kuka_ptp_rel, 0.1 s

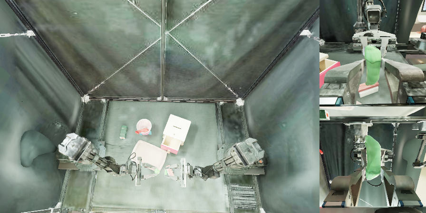R joints 26 11 53 30 -67 -13, -108 -31 169, 1 100 -2, -100 1 0, 29. L joints -27 10 53 -31 -67 13, -105 29 179, 2 -100 -1, -100 -2 1, 26. Camera -221 -1 1237, 44 1 -90, 3 -100 0

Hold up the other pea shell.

R: PTP_REL {A1 0.14, A2 -0.05, A3 0.17, A4 0.11, A5 -0.15, A6 0.02}
R: GRIP(12.4)
L: PTP_REL {A1 -0.09, A2 -0.08, A3 0.06, A4 -0.07, A5 -0.02, A6 0.03}
L: GRIP(12.7)
